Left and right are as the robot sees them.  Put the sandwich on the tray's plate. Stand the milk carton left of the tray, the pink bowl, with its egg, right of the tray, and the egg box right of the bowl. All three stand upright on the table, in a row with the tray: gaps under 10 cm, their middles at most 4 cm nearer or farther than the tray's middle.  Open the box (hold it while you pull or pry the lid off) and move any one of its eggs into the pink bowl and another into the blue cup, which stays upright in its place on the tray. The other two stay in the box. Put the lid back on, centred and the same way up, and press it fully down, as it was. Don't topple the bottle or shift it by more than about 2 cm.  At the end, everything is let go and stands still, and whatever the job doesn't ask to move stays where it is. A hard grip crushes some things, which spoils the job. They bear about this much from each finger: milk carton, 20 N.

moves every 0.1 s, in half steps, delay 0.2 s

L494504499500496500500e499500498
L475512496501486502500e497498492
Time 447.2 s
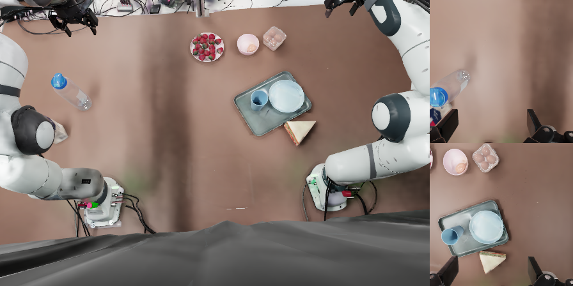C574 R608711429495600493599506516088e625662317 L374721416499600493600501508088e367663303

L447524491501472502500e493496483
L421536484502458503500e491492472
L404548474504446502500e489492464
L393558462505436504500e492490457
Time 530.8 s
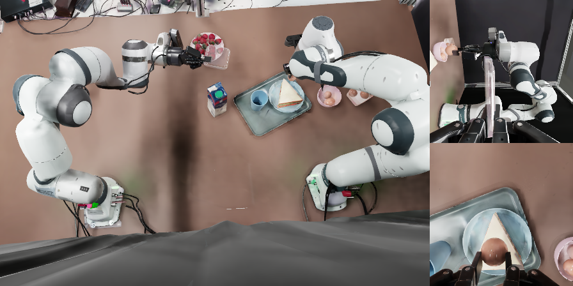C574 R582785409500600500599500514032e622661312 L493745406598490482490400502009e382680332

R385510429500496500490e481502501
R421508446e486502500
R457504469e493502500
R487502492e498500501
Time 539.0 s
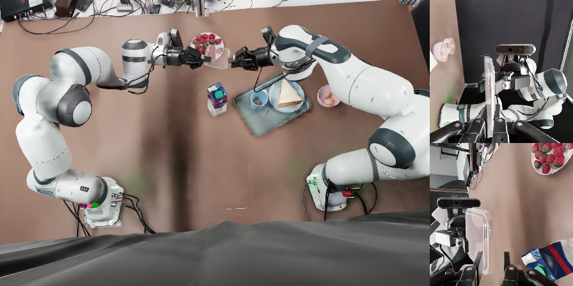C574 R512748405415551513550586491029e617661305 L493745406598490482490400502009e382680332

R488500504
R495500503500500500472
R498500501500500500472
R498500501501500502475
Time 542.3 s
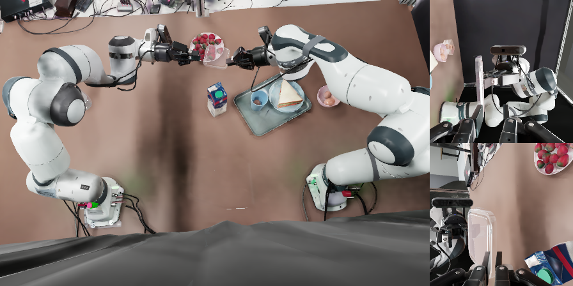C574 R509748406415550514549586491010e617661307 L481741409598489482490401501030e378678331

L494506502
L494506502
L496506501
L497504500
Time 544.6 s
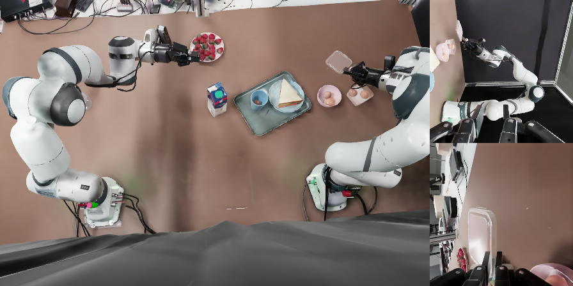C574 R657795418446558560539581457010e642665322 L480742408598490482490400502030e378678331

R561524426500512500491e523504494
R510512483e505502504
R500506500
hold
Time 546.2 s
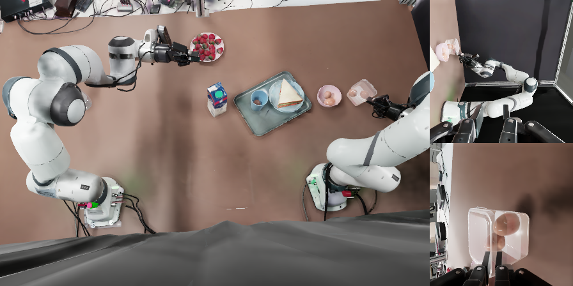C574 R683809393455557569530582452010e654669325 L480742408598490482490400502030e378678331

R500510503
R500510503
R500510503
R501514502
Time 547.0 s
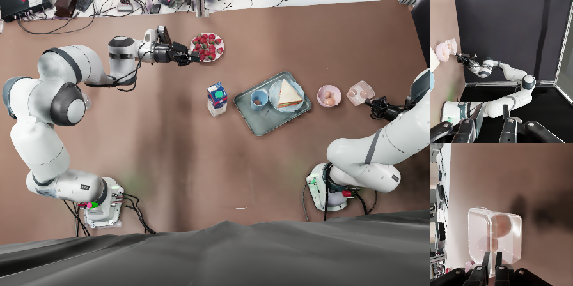C574 R683814393455555570530583453010e657672329 L480742408598490482490400502030e378678331

R500502500500500500514
R500504497500500500510
R500504497500500500509
hold
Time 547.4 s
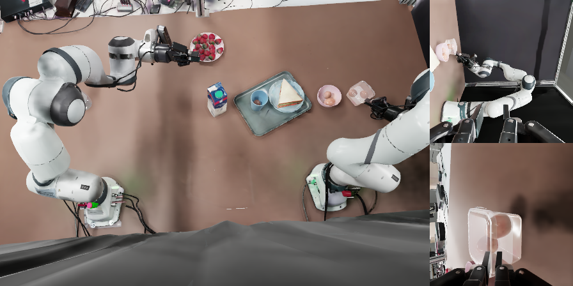C574 R684814393455556570530583453015e658672329 L480742408598490482490400502030e378678331

R504498495501500502505
R508498490501500502507
R516490477501500502540
R518480470501498502540
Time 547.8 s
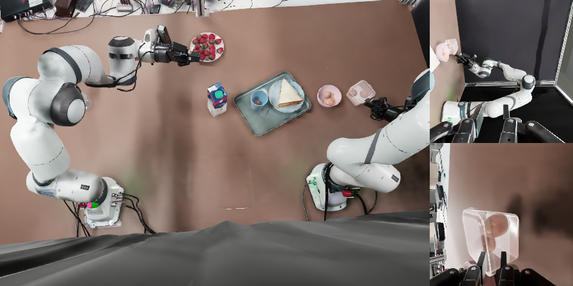C574 R684814392455556570529583453024e658672328 L480742408598490482490400502030e378678331

R511460480495500496540
R500446497490500492540
R485460513478500486539
R483486517471500483530
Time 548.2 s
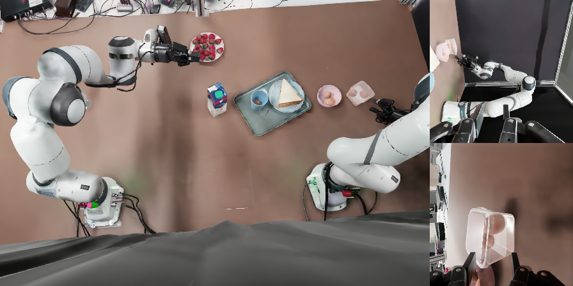C574 R687809388456558569531582451054e656670324 L480742408598490482490400502030e378678331

R482506520467500481520
R483504521467500481511
R485502518469500480500
R484502519470500482500
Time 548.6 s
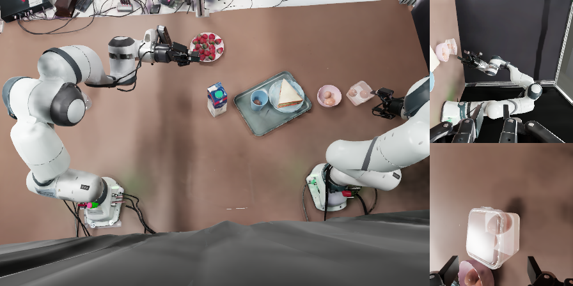C574 R685806391463573557539568438087e646664317 L480742408598490482490400502030e378678331

R485504518469500483500
R487504519467500481500
R487502519469500480500
R487502516469500480500
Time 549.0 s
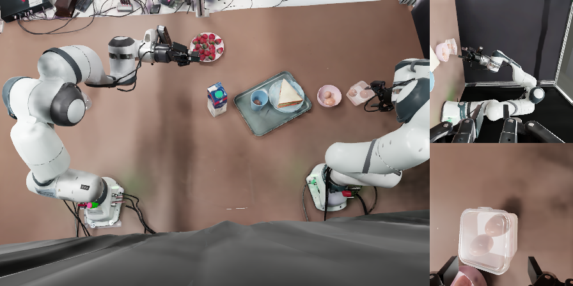C574 R682808396476590536548543424088e640663317 L480742408598490482490400502030e378678331

R496502508482502488500
R499502508483502490500
R497504507483500490500
R492502513479500488500
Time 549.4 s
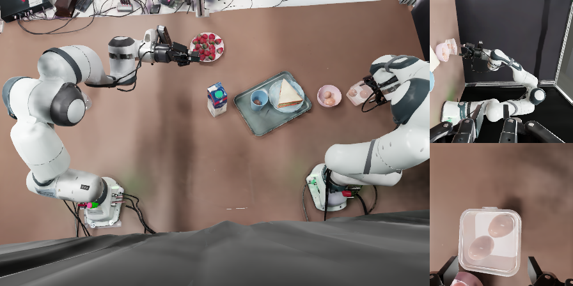C574 R679808399487597520552524418088e638663319 L480742408598490482490400502030e378678331

R493502507488502494500
R500502503488502494500
R499502506484500491500
R495500511482500488500
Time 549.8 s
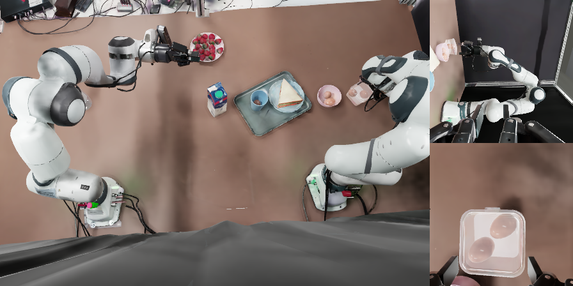C574 R678808402494599511553512416088e638664321 L480742408598490482490400502030e378678331

R497500509487500492500
R502500499493500497500
R505500497
R503500498
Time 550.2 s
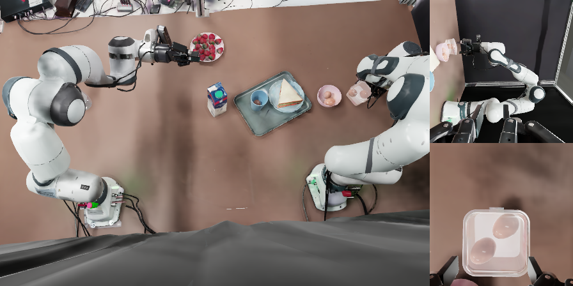C574 R677809403500600501554501416088e638665324 L480742408598490482490400502030e378678331

hold
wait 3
R511514505500502500500
R519528513500504500500
R519536516
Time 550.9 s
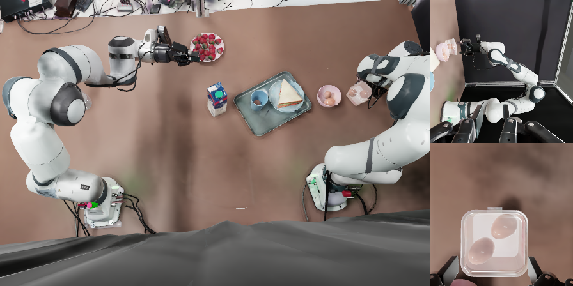C574 R677809403500600500554500416088e638665325 L480742408598490482490400502030e378678331

R511532512
R502520503
R500516500
R500518500
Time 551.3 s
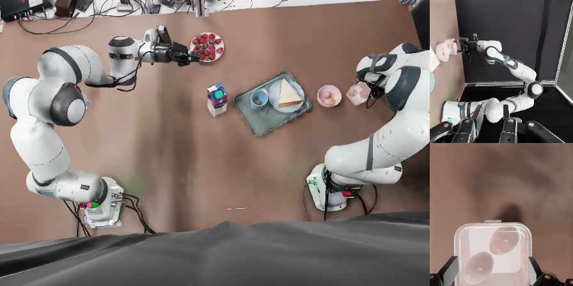C574 R680815405500600499552500415088e640668331 L480742408598490482490400502030e378678331

R501522502
R502516503
R501512502
R501512502
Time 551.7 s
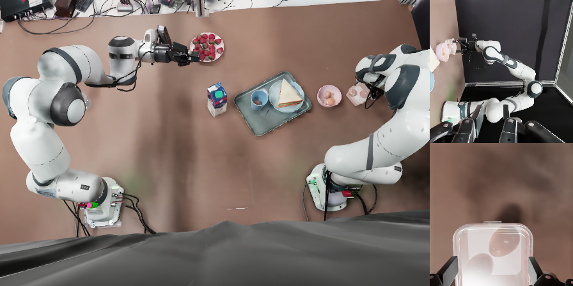C574 R680817405499600500552500415089e640668332 L480742408598490482490400502030e378678331

R501512502
R501496502
R501482502
R501484502
R499490498
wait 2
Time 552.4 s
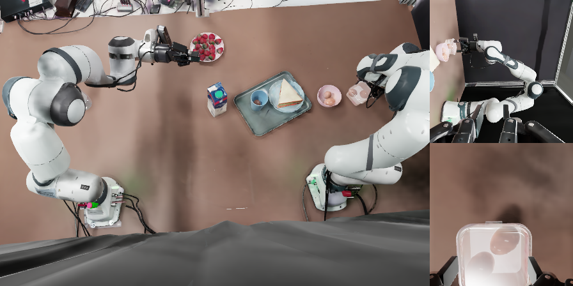C574 R680815406499600500553500415088e640668331 L480742408598490482490400502030e378678331

hold
R502478499
R500454500
R487420492
R476404483
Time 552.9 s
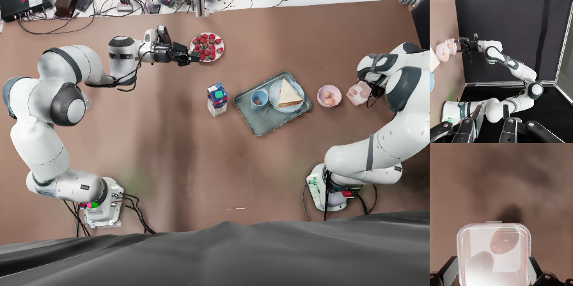C574 R681812406500600500552500415088e639667328 L480742408598490482490400502030e378678331

R466402475
R464408474
R471428479
R477444484
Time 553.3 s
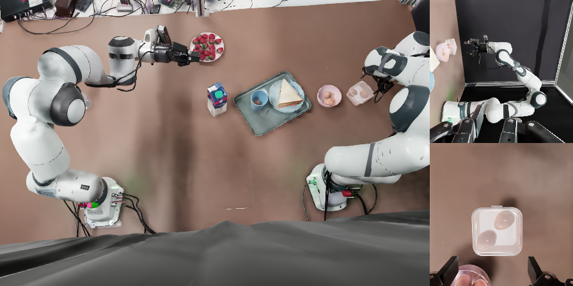C574 R676793403500600500552500415088e635662312 L480742408598490482490400502030e378678331

R490476492
R498494497
R502504499
hold
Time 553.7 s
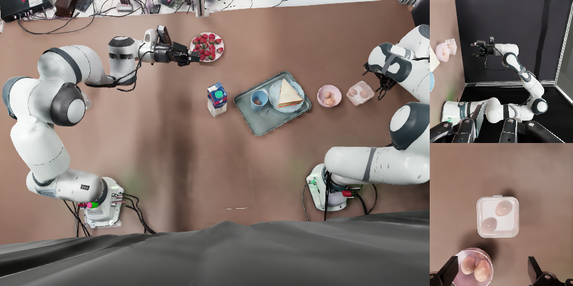C574 R672783400499600500552500415088e633660302 L480742408598490482490400502030e378678331

hold
hold
hold
hold
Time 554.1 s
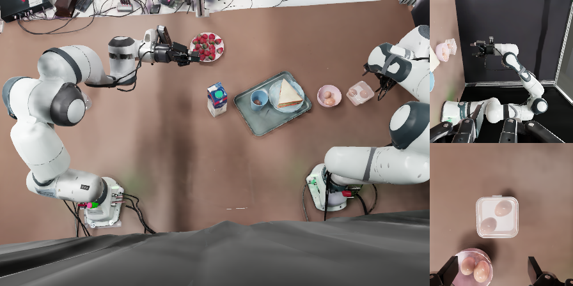C574 R672784400500600500552500415088e633660302 L480742408598490482490400502030e378678331

hold
hold
hold
hold
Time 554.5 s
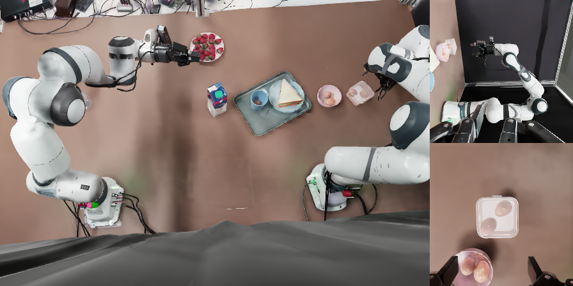C574 R672784400500600500552500415088e633660302 L480742408598490482490400502030e378678331

hold
hold
hold
hold
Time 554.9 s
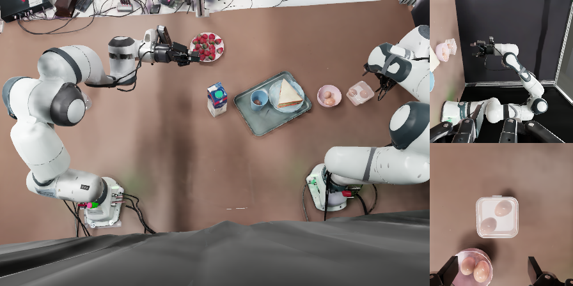C574 R672784400500600500552500415088e633660302 L480742408598490482490400502030e378678331

hold
hold
